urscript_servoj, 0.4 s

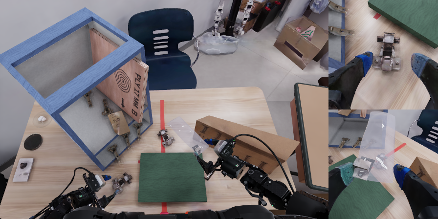R joints 1 73 -45 104 45 10 21, 275 -128 214, 65 70 -29, 74 -67 3, 56. L joints 19 -58 28 75 -16 -29 -30, 187 202 68, 47 -68 -56, -82 -58 1, 57. Camera -2 1 925, 52 0 -85, -2 -100 -1
servoj([0.0137, 1.2799, -0.7903, 1.8067, 0.7939, 0.1677, 0.3713]) # right
rq_move(104) # right
servoj([0.3231, -1.0142, 0.4969, 1.3099, -0.2707, -0.5115, -0.5226]) # left
rq_move(102) # left

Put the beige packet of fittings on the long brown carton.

servoj([0.0203, 1.3109, -0.7732, 1.5950, 0.8121, 0.3210, 0.4791]) # right
rq_move(214) # right
rq_move(103) # left
